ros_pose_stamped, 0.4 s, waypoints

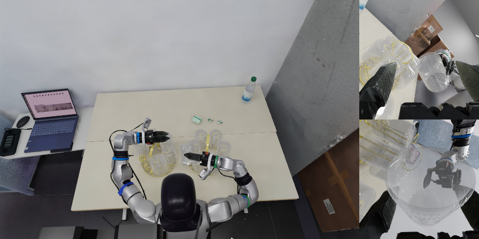R 244 -48 261, 38 90 -22, -31 35 88, 74. L 327 49 306, 3 -100 -7, -68 -7 73, 81. Camera -129 -6 1128, 55 -1 -83, -6 -100 -3
right_pose: {position: {x: 0.2443, y: -0.0476, z: 0.2612}, orientation: {x: -0.014, y: 0.780, z: 0.570, w: 0.257}}
right_gripper: {position: 0.0742}
left_pose: {position: {x: 0.3270, y: 0.0486, z: 0.3061}, orientation: {x: 0.684, y: -0.258, z: 0.263, w: 0.629}}
left_gripper: {position: 0.0812}

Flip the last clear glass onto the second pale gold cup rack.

right_pose: {position: {x: 0.2627, y: -0.0656, z: 0.2839}, orientation: {x: -0.072, y: 0.761, z: 0.542, w: 0.348}}
right_gripper: {position: 0.0583}
left_pose: {position: {x: 0.3205, y: 0.0169, z: 0.3165}, orientation: {x: 0.642, y: -0.270, z: 0.202, w: 0.688}}
left_gripper: {position: 0.0818}
